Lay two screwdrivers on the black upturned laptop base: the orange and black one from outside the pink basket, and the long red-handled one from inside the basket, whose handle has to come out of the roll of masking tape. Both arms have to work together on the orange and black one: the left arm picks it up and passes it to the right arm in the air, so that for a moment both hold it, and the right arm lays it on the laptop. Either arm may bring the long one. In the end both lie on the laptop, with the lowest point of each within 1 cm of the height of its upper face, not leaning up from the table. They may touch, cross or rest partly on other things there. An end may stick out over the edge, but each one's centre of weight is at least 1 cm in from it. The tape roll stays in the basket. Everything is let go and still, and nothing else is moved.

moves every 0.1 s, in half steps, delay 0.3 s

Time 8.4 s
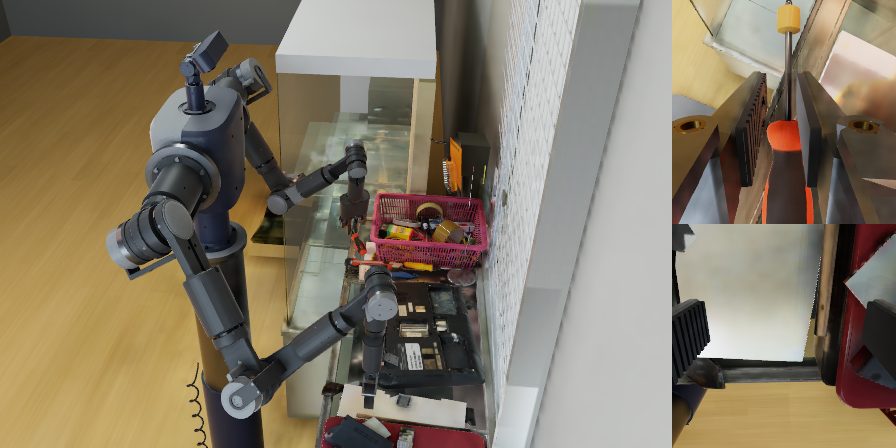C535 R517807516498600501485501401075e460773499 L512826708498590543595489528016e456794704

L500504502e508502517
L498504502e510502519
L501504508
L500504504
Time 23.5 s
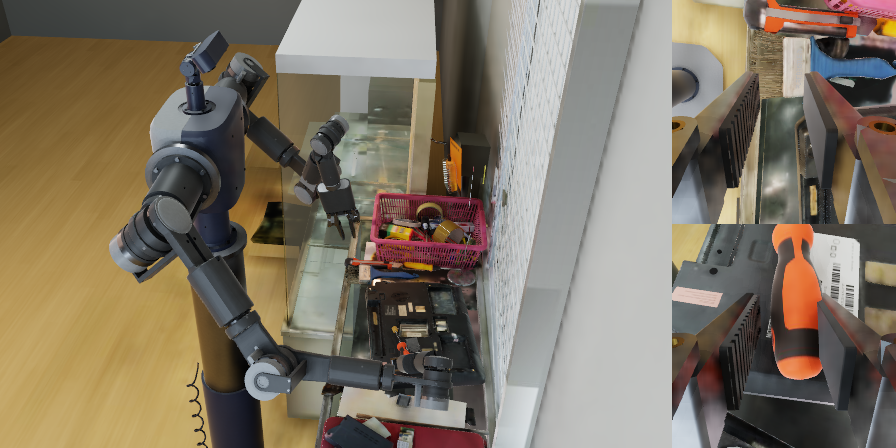C535 R541817553491571570598496517027e469763498 L508790651522596520598478496025e479771683

R500504500
R500504502
hold
hold
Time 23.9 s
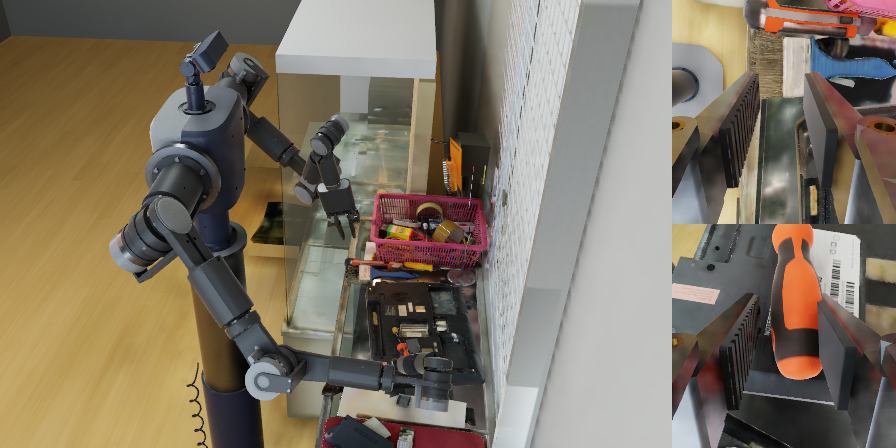C535 R541818553491571570598496517027e469763499 L508790651522596520598478496025e479771683

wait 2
R498500500500500500526
R498500500500500500526
R500500500500500500523
R500500500500500500506
hold
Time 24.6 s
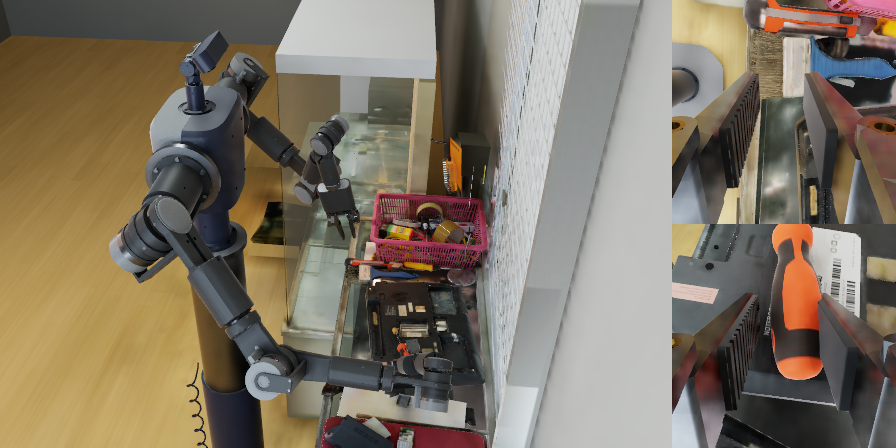C535 R541819553491571570598496517037e469763499 L508790651522596520598478496025e479771683

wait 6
R506464481e507484489
R510396447e519452470
R511380438e520444464
R510436467e510468481
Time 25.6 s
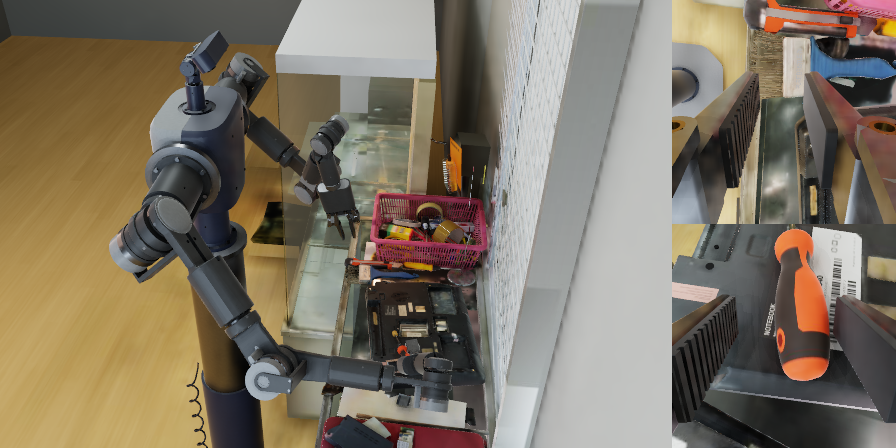C535 R541818553490571570598496517051e469762498 L508790651522596520598478496025e479771683

R505486491
hold
hold
hold
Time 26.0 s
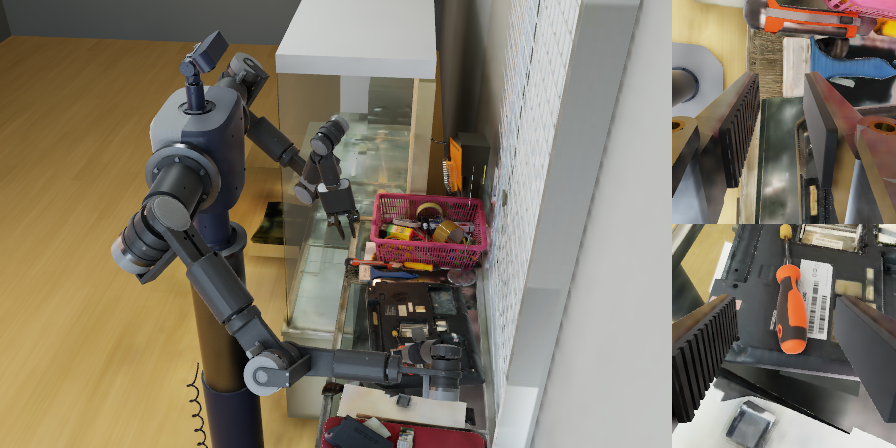C535 R543801545491571570598496517051e472755494 L508790651522596520598478496025e479771683

L527504507e507498507
L600514533504498500500e525494523
L679526575510496497500e545488543
L719532625516496498500e557482560
L715534662518498500500e557478564
L671530663518498502500e548480557
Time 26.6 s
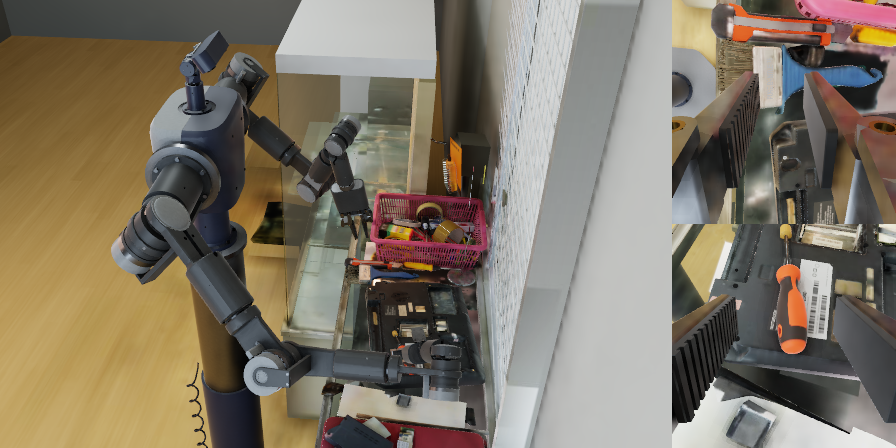C535 R543801545491571570598496517051e472755494 L523792655523595521597478495025e482770687

L599520614512498503500e530486539
L535508546e514494517
L507500509
hold
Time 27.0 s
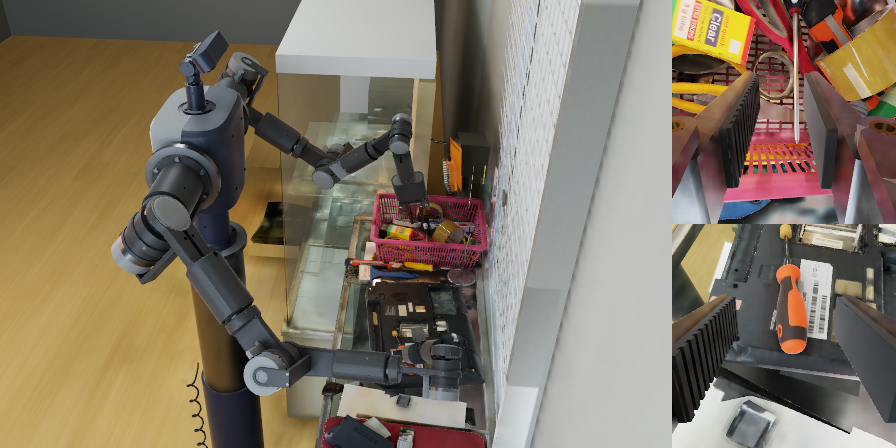C535 R543801545491571570598496517051e472755494 L563798685523591533597478492025e492767698

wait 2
L506538485494502499500e486516502
L515606456479504496500e458546503
L507620451478504498500e450552503
L492566479490500503500e472528501
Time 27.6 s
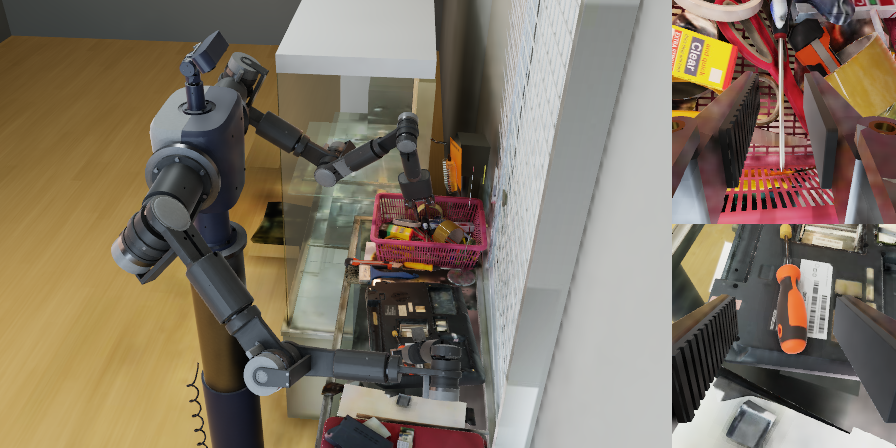C535 R543801545491571570598496517051e472755494 L567800687524591533597477492025e492767699

L492518497
hold
hold
hold
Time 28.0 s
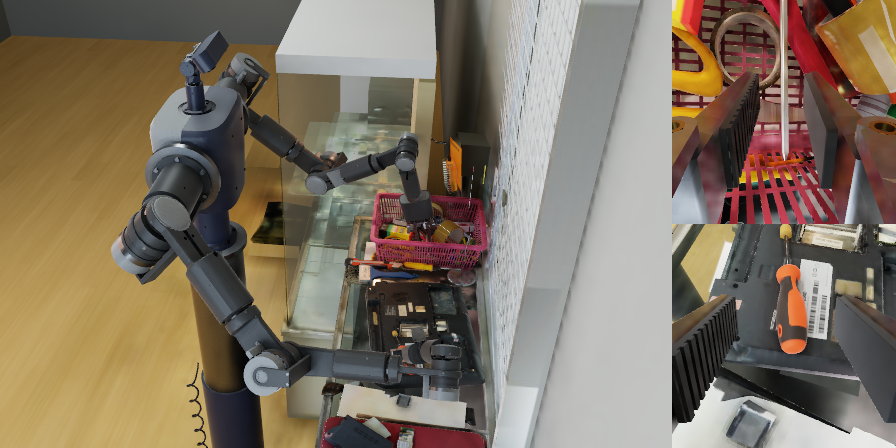C535 R543801545491571570598496517051e472755494 L568817681526594523597476492025e486773700

L502504502
L502510502
L502510504
L502510504
L502510502498500498500e504506522
L500508502e507506523
L503506510
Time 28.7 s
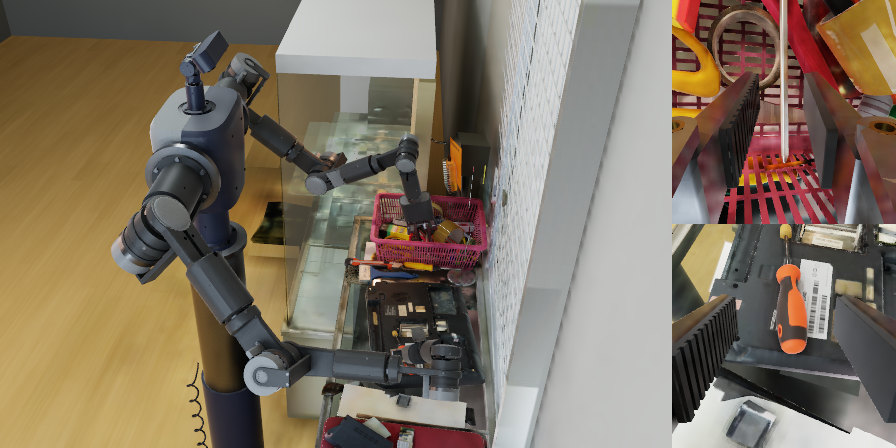C535 R543801544491571570598496517051e472755494 L569818681526594523597475493025e486774700

L502506504
L500506502
L500506502
L502506502
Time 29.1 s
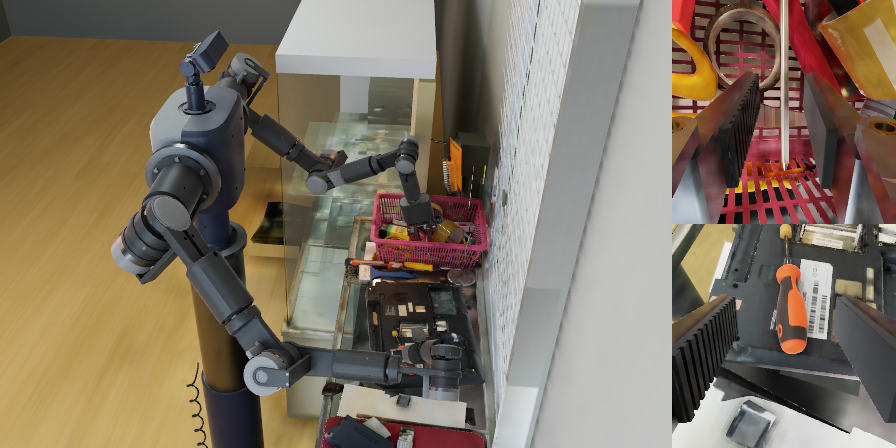C535 R543801544491571570598496517051e472755494 L569819681526594522596475493025e487774703

L502506502e510498515
L500504504e510498517
L503502508
L502504504
